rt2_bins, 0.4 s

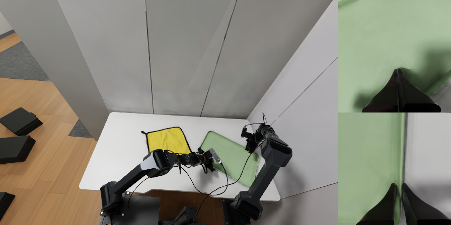R 380 -499 16, -4 2 -100, 89 -46 -4, 10. L 282 -231 14, 34 -65 -68, -89 -46 1, 0. Camera -113 55 908, 66 1 -75, 6 -100 3

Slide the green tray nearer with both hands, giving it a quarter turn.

0 128 140 127 128 128 149 255 107 130 128 128 128 120 255
